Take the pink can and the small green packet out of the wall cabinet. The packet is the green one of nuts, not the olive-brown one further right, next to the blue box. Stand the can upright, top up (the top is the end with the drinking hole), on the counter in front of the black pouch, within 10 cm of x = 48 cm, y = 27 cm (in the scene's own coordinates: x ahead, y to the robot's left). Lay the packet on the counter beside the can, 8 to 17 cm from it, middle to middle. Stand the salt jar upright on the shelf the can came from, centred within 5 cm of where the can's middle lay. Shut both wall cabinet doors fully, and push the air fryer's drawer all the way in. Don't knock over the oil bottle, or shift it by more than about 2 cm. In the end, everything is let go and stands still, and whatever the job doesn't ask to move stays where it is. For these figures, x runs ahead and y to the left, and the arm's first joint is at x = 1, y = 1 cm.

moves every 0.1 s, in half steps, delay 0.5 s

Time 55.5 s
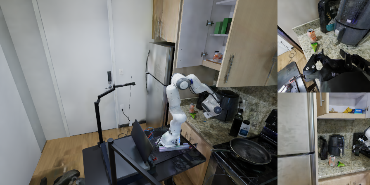C524 R695713589522557579594511467070e589600539

R470476431511496506500
R473476426512496504500
R476474423512496504500
R477472412512496504500
R482478425509496505500
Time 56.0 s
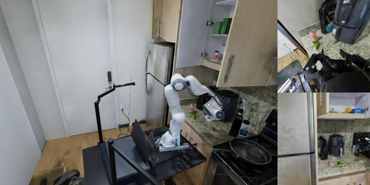C524 R691709575522550583593514467070e584601537

R485480421508496506500
R488484415510494507500
R489484403511494509500
R491492417508494509500
R493496411508494509500
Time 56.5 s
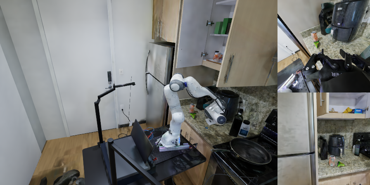C524 R688705561525544586593515466070e583601535

R494496410508492509500
R495494398508492509500
R494500412507492510500
R497502409507492510500
R498504408507492510500
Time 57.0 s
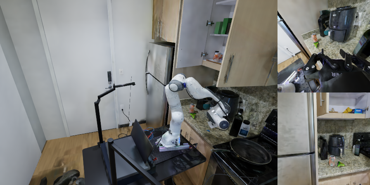C524 R688700547527539588592516464070e585601533

R501502397509492512500
R497506412506492512500
R504508410506492512500
R511510407507490510500
R517506399509490512500
